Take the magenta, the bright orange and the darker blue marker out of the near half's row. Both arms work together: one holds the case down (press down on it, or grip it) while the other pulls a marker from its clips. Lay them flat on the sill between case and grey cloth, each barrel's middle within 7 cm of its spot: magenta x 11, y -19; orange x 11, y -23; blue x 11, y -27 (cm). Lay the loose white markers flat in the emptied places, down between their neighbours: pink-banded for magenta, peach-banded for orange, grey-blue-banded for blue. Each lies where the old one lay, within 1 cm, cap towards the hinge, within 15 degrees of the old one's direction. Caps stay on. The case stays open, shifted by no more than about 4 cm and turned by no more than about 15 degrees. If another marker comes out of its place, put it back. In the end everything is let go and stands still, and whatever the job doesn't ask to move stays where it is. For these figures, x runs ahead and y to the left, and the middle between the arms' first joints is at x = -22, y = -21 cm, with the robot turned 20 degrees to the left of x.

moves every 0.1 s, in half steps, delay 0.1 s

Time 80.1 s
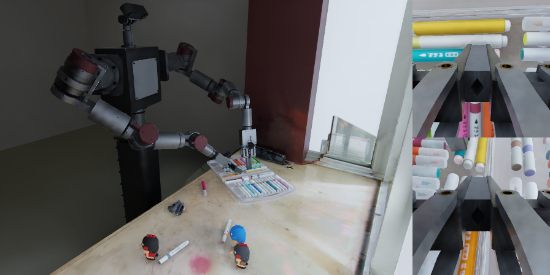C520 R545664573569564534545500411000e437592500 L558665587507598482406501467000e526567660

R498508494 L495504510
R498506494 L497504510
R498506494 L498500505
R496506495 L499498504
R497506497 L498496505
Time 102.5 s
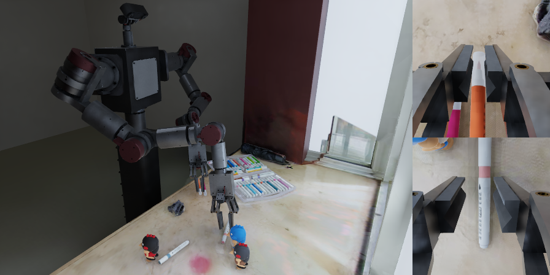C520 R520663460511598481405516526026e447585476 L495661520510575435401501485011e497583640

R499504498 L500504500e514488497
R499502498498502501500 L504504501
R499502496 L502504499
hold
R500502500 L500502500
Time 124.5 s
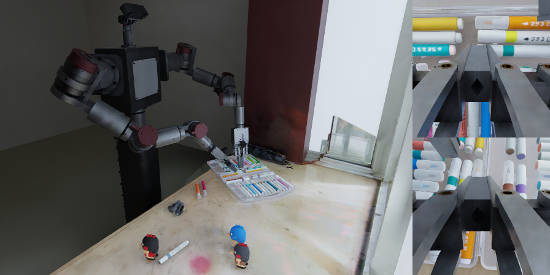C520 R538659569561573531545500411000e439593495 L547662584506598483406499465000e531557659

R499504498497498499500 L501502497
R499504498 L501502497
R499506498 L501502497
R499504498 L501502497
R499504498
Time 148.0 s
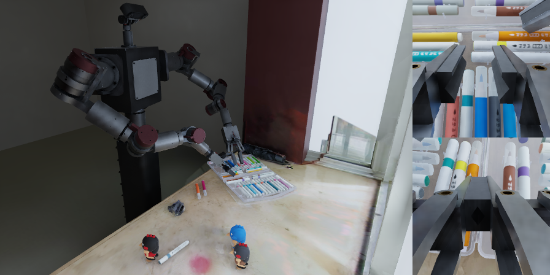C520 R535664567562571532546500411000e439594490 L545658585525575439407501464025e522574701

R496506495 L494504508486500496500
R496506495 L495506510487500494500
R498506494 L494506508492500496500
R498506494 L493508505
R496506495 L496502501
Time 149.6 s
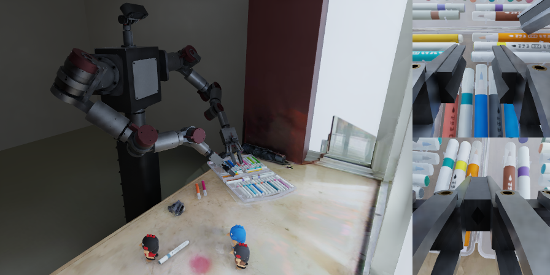C520 R535664567562571532546500411000e439594489 L544659587528568432407501464025e514580709

R498506494 L498504501
R496506495 L498504501
R497506497 L498504501
R498506494 L499504503
R498506494 L497504503
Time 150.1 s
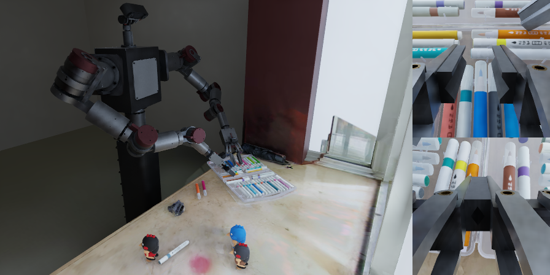C520 R535664567562571532546500411000e439594489 L544660587528568432407501464025e513581709

R498506494 L496504501
R498506494 L498504501500498500500
R497506497 L498504501
R497506497 L498504501
R498506494 L499506503
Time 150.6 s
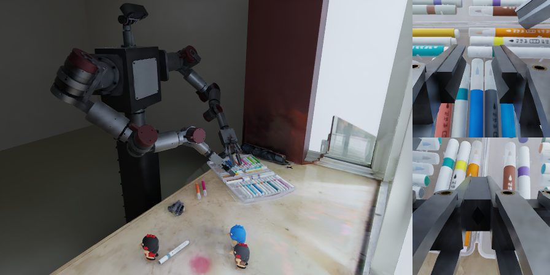C520 R535664567562571532546500411000e439594489 L543660587528567431407501463025e512582709

R498506494 L499506503
R498506494 L498504501
R496506495 L500502500
R496506495 L500504500
R498506494 L498506501
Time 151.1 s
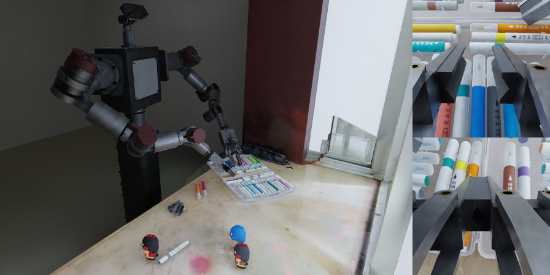C520 R535664567562571532546500411000e439594489 L543662588528568432407501463025e511582709

R498506494 L498506501
R496506495 L500504500
R496506495 L500504500
R498506494 L500504500
R498506494 L500504500
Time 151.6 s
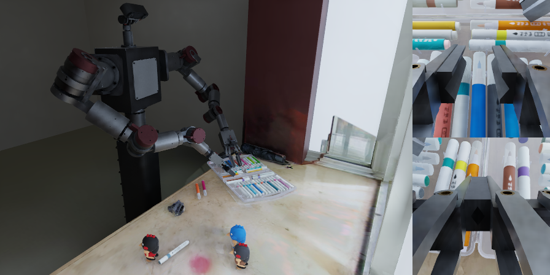C520 R535664567562571532546500411000e439594489 L543663588528568432407501463025e511583709

R497506497 L500504500
R496506495 L498506501
R498506494 L498506501
R498506494 L498506501
R497506497 L500504500
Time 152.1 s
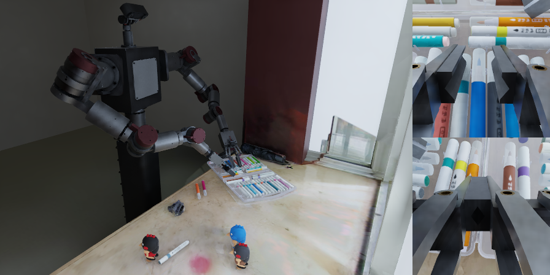C520 R535664567562571532546500411000e439594489 L543664588528568432407501463025e510583709

R496506495 L500504500
R498506494 L500504500
R498506494 L500500500
R496506495 L500500500
R496506495
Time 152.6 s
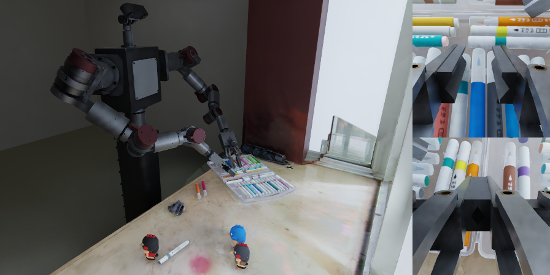C520 R535664567562571532546500411000e439594489 L543664587528567432407501463025e510584709

R498506494
R498506494
R496506495 L500502500500500500491
R497506497 L500502500500500500491
R499506496 L500502500500500500478
R498506494 L500502500500500500482
R496506495 L501502502500500500489
R496506495 L501500502500500500489
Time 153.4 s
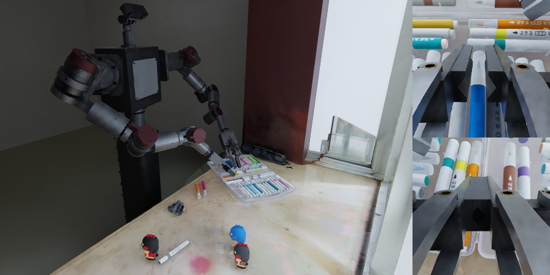C520 R536664567562571532546500411000e439594490 L543664587528567431407500463012e510584709

R498506494 L500500500500500500489
R498506494
R496506495
R496506495
R498506494
R498506494
R497506497
R497506497
R496506495
R496506495
R498506494
R496506495
R496506495
R498506494 L501498502497500499490
R497506497 L501494502495500498490
R496506495 L496496501495500498490
R496506495 L496496501493500498490
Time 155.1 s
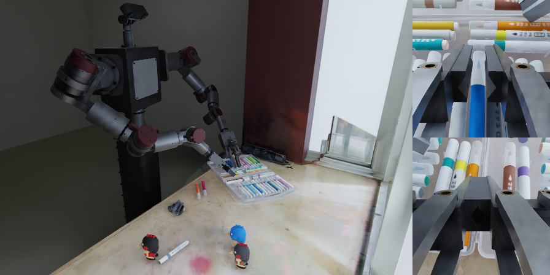C520 R536664567562571532546500411000e439594489 L543663587529565429407501463012e507585710

R498506494 L497494503493500498490
R498506494 L495494504493500498490
R497506497 L496494501493500498490
R497506497 L496496501492500496490
R498506494 L494494502490500497490
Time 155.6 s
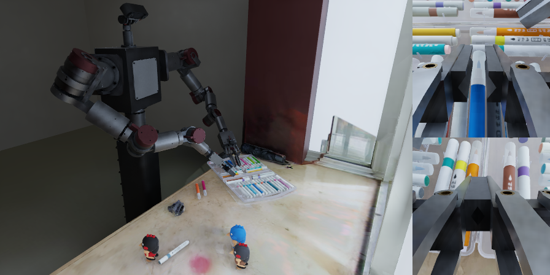C520 R535664567562571532546500411000e439594489 L543661588531559425407501463012e501588713

R498506494 L492492503490500497490
R497506497 L494496502
R496506495 L494502500
R496506495
R498506494
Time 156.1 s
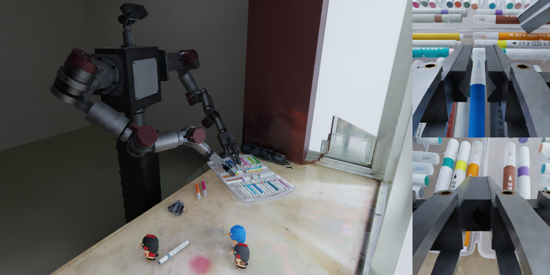C520 R536664567562571532546500411000e439594489 L543660588532555423407501462012e495591715

R498506494
R497506497
R497506497
R496506495
R498506494
R498506494
R496504495 L496486495505500502490
R497506497 L492472490508500506490
R498506494 L493438479508500504490
R499504496 L487414469509500501490
R496506495 L483406466510500503490
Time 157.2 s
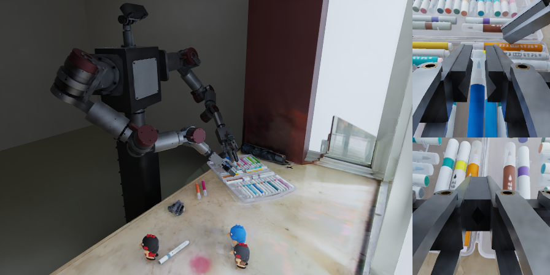C520 R535664567562571532546500411000e439594489 L538650584529561427407499462010e507584712

R496506495 L483404464510502503491
R498506494 L485404463509502501500
R498506494 L482402462507500502500
R497506497 L500500500500500500500
R496506495 L500500500500500500500
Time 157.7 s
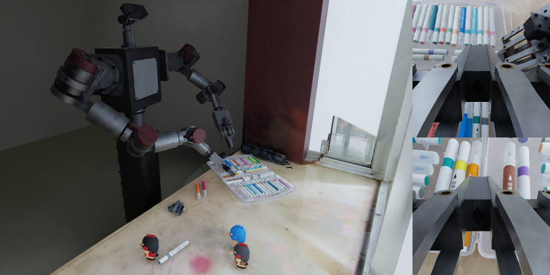C520 R535664567562571532546500411000e439594489 L534631577528566430407499463000e521576702

R496506495 L491492505505498502500
R498506494 L496480489
R499506496
R497506497
R496506495
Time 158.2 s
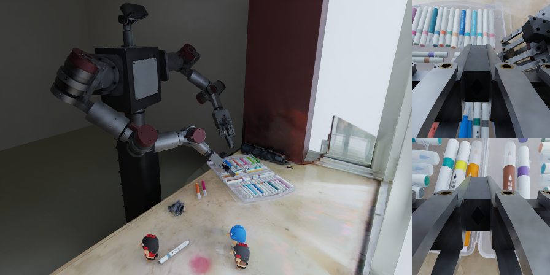C520 R536664567562571532546500411000e439594489 L534630577528567431407500462000e520576702

R498506494 L501510504503500501528
R496506495 L503522508503500501528
R496506495 L505526509502502499520
R498506494 L503528509
R499506496 L504528511
R497506497 L502528512
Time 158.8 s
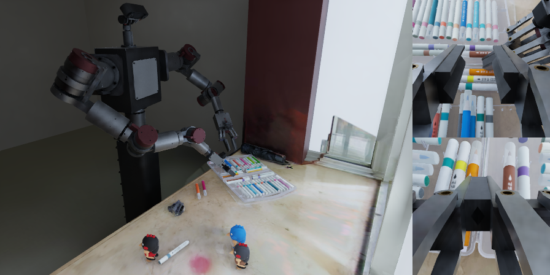C520 R536664567562571532546500411000e439594489 L535636579527568432407500463027e519577703

R496506495 L501518508
R496506495 L502520506503500501500
R496506495 L503524508
R496506495 L503526509
R498506494 L503526509503500501500
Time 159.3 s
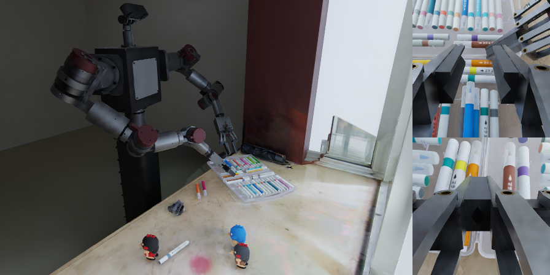C520 R536664567562571532546500411000e439594489 L536642581527569433407500463027e518578705

R499506496 L501526510
R497506497 L503522508
R496506495 L501520508
R496506495 L503518508503502501500
R498506494 L502518506
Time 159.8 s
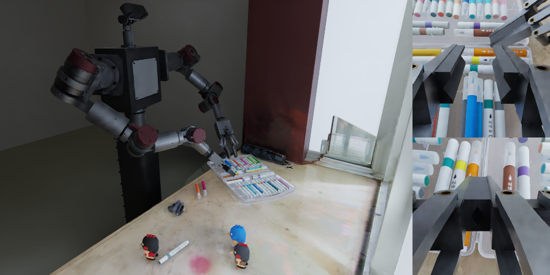C520 R536664567562571532546500411000e439594489 L536649584526570434407500463027e516579706

R498506494 L500516506
R497506497 L501512504
R496506495 L501512504
R496506495 L501512504
R496506495 L501510504
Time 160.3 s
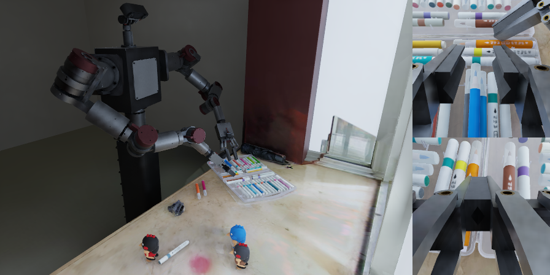C520 R536664567562571532546500411000e439594489 L537652585526571434407500464027e516579707

R499506496 L501508504
R498506494 L501508504
R497504497 L501508504
R496506495 L501506502
R496506495 L501506502
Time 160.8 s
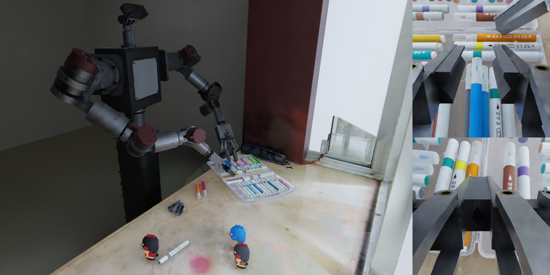C520 R536664567562571532546500411000e439594489 L537654586526571434407500464027e515580708

R497506497 L501504502
R496506495 L499504503502500499500
R496506495 L500504500
R498506494 L500504500
R499506496 L501504502
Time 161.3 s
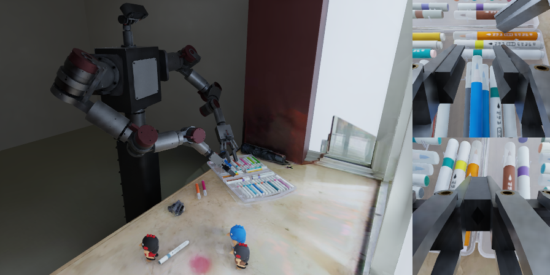C520 R535664567562571532546500411000e439594489 L537655586526571434407501464027e515580708

R497506497 L501504502
R497506497 L501504502
R496506495 L501506502
R496506495 L501506502
R496506495 L500504500
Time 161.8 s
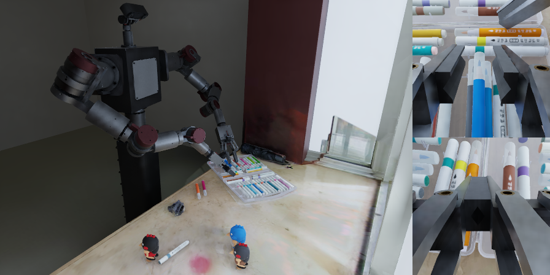C520 R536664567562571532546500411000e439594489 L537657587526571435407501464027e514580708

R497506497 L500504500
R497506497
R496506495
R496506495
R499506496
R497506497
R497504497
R498506494
R496506495
R497506497
R498506494 L500502500
R497506497 L501504497
R496506495 L501506497
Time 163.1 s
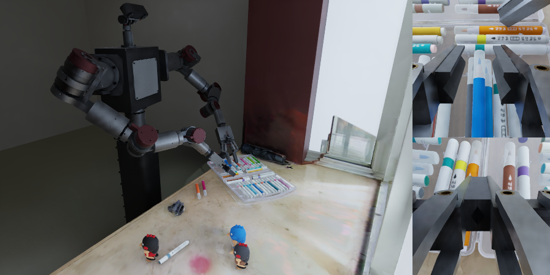C520 R536664567562571532546500411000e439594489 L537658587526571435407501464027e514581708

R496506495 L501504497
R496506495 L501502497
R497506497 L499504498501498502500
R496506495 L500504500
R496506495 L501504497
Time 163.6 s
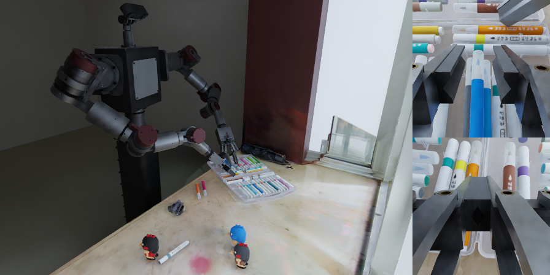C520 R536664567562571532546500411000e439594489 L537659586526571435407500464027e514581707

R499506496 L501504497
R497506497 L501502497
R497506497 L502504499
R496506495 L500504500
R496506495 L500504500
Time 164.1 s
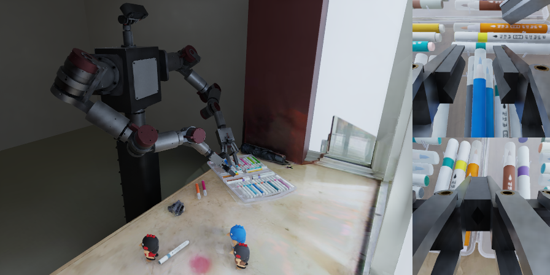C520 R536664567562571532546500411000e439594489 L538660586526572435407500463027e514582706

R496506495 L500504500
R496506495 L500504500
R498506494 L500504500
R498506494 L500504500
R497506497 L500506500
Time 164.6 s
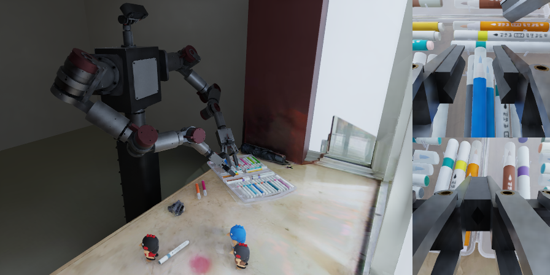C520 R536664567562571532546500411000e439594489 L538661586526572435407500463027e513582706

R497506497 L500506500
R497506497 L500504500
R496506495 L499504498
R496506495 L500504500
R496506495 L500504500
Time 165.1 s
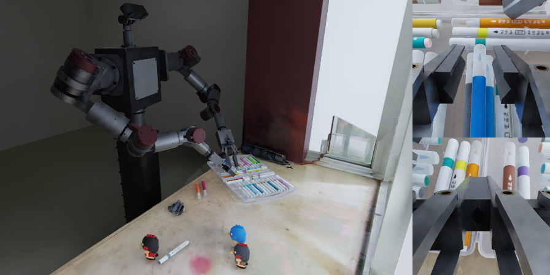C520 R536664567562571532546500411000e439594489 L538662586526572435407500463027e513583706

R497506497 L500504500
R498506494 L500504500
R498506494 L500506500
R497506497 L500506500
R497506497 L500504500
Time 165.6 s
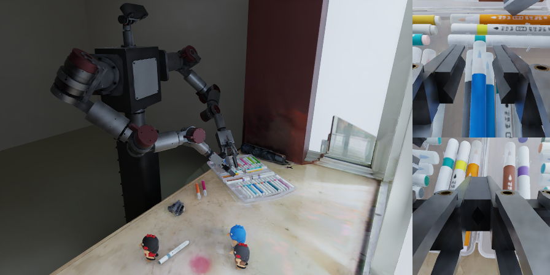C520 R536664567562571532546500411000e439594489 L538664586526572435407500463027e512583706

R496506495 L500504500
R498506494 L500500500
R497506497 L500500500
R497506497
R496506495
R496506495 L500498500500500500473
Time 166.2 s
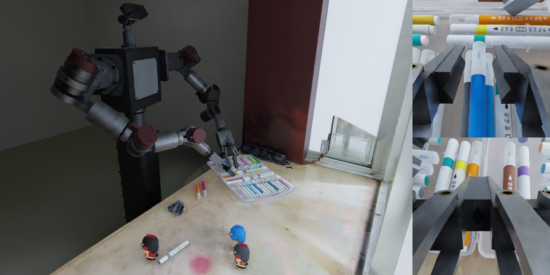C520 R536664567562571532546500411000e439594489 L538664585526571435407500463027e512584706

R496506495 L500498500500500500473
R497506497 L502500499500500500486
R498506494 L500500500500500500488
R497506497 L500498500500500500488
R497506497 L500500500500500500488
R498504494
R496506495
R496506495 L500490500
R497506497 L500480500
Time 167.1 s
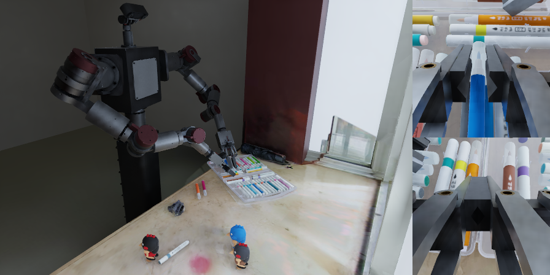C520 R536664567562571532546500411000e439594489 L537664585525571435407500463013e512583706

R497506497 L503456501
R497506497 L503436501
R498506494 L504458501
R496506495 L506488500
R497506497
